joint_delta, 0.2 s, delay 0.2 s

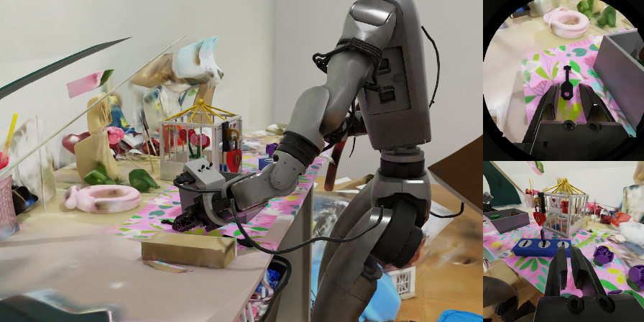R joints 8 -47 51 25 37 -69 5, 166 -166 80, 84 52 -13, 53 -85 1, 7. L joints -29 43 -26 81 -48 -33 -49, 292 295 9, 80 -35 -50, -40 -92 0, 31. Camera -66 1226 368, 26 -94 -24, -96 -26 0

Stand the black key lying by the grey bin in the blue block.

R506498503497503501500501 L500501501507502493497501
